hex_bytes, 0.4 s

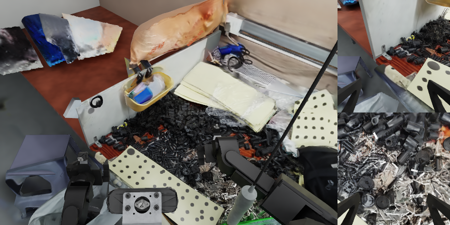R 198 761 502, -2 95 32, 100 0 5, 96. L -259 765 482, -1 35 94, 100 0 2, 97. Camera 855, 2 71 70, 100 -3 0

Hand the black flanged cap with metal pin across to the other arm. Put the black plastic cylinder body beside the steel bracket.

8DFB2D81C9849F75696CB8909939E3435771A95406
